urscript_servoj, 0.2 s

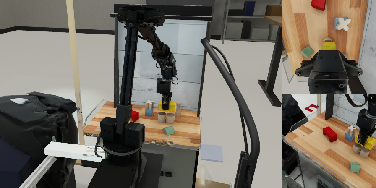R joints -12 17 21 2 52 -101, 313 -81 68, 3 -1 -100, 100 -6 3, 28. Camera -488 -131 451, 90 16 -39, 18 -98 1
servoj([-0.2121, 0.2896, 0.3606, 0.0305, 0.9123, -1.7684])
rq_move(127)

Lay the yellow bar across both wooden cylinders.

servoj([-0.2207, 0.3196, 0.3757, 0.0392, 0.8783, -1.7904])
rq_move(255)
